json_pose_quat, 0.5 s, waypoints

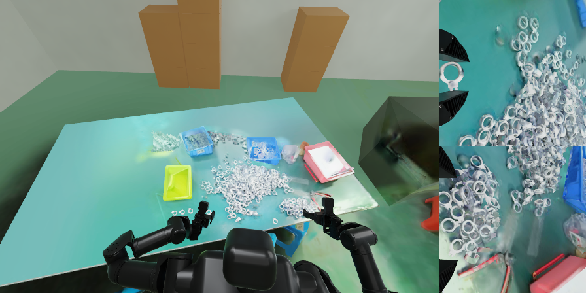R 406 -436 127, 67 6 -74, 9 -100 0, 94. L 381 174 68, 68 -22 -70, -30 -95 0, 37. Camera -60 77 1196, 66 4 -75, 6 -100 0
{"right": {"position": [0.406, -0.436, 0.127], "rotation": [0.017, -0.933, -0.041, -0.358], "gripper": 0.094}, "left": {"position": [0.381, 0.174, 0.068], "rotation": [0.060, 0.912, -0.141, 0.381], "gripper": 0.037}}

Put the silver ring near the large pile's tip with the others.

{"right": {"rotation": [0.016, -0.933, -0.041, -0.358]}, "left": {"position": [0.365, 0.268, 0.053], "rotation": [0.029, 0.920, -0.069, 0.384], "gripper": 0.000}}
